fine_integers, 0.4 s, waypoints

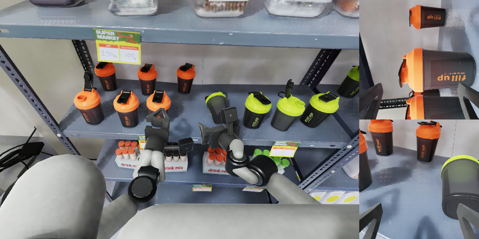R 495 -59 74, 92 35 -18, 36 -93 -1, 88. L 471 116 103, 99 -11 -5, -4 6 -100, 89. Base. Camera 63 62 532, 70 -1 -72, 0 -100 1
49477,-5871,7355,-22098,-4017,-18380,8843,47064,11579,10324,-11490,13501,-12246,8924,0,0,0

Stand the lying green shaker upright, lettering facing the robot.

50649,-7948,7433,-24352,-3566,-17737,9000,47072,11584,10335,-11478,13488,-12250,9000,-2,10,-3
